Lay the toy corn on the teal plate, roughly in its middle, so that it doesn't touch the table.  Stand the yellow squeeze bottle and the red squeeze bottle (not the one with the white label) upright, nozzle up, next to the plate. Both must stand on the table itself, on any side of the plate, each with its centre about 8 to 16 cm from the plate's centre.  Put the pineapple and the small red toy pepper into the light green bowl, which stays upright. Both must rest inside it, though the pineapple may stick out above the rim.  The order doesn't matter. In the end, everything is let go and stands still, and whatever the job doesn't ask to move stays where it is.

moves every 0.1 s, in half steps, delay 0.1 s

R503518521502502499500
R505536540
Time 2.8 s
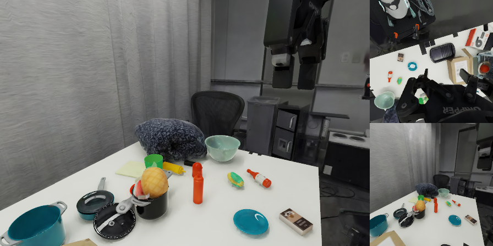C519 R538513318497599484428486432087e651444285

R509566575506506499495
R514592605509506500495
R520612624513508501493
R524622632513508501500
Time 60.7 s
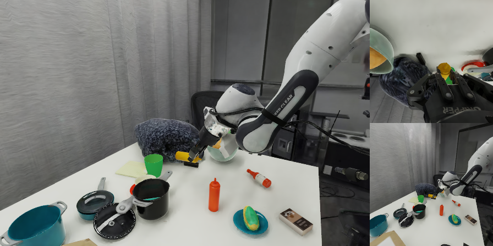C519 R508598427463588529447506415027e608478355

R637476419476476417490
R644476410474476413490
R646478409474476413490
R642478417474476413490
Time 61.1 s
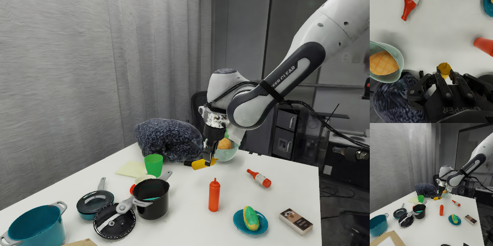C519 R527597415501599514463513408027e611472352

R638476426476476412490
R629474431477476414490
R625474438477478414490
R617478448479478418490
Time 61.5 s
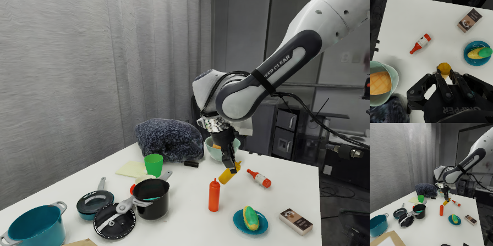C519 R548595402543590503481512402027e606472349

R610482457482478420490
R588492476488482433490e441546500
R568500491492484447490
R543520507498490466490
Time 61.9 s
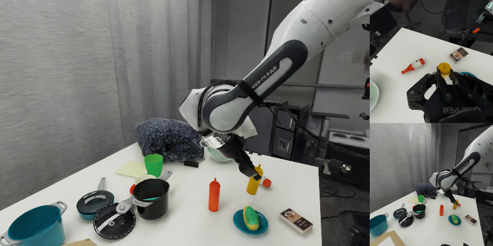C519 R562595392571570498494504400027e599476348

R526536519502494479490
R516538526506496489490
R512534527508496492490
R505518526508496494490
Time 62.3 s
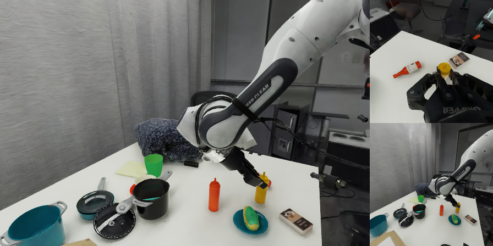C519 R565602391576565498496501400027e595481350

R501506526509498496490
R498498525510498498490
R500498524510498498490
R500498524510498498535
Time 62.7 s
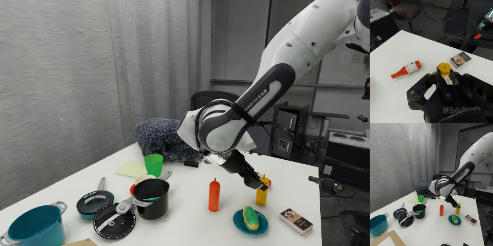C519 R565603391576564498496501400027e595483351

R500498524510498498535
R500498520510498498535
R500498511507500497526
R502498504505500498518
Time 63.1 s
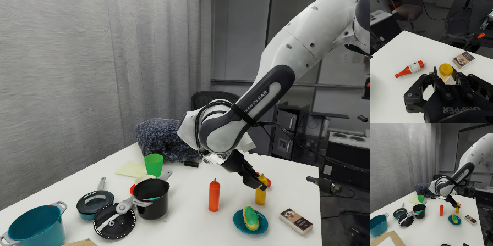C519 R565603394577564501497505400052e594483351

R500498500502500499509
R502496499
R502496499
R504496498
